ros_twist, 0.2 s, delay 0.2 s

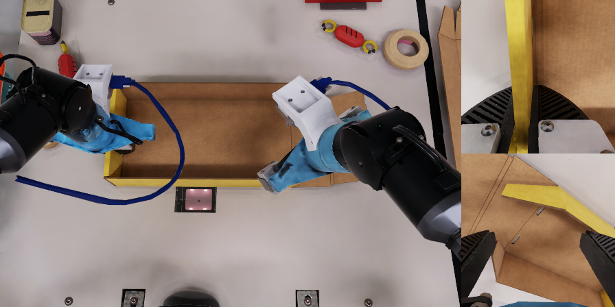R 295 -132 227, 25 18 -95, -58 81 0, 96. L 318 172 174, 7 -1 -100, 0 -100 1, 10. Camera 122 -29 834, 27 1 -96, 0 -100 -1

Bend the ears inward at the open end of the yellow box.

right_twist: {linear: {x: -0.088, y: -0.008, z: -0.009}, angular: {x: 0.00, y: -0.01, z: 0.05}}
right_gripper: {position: 0.096}
left_twist: {linear: {x: -0.006, y: 0.005, z: -0.005}, angular: {x: 0.01, y: 0.03, z: 0.00}}
left_gripper: {position: 0.000}
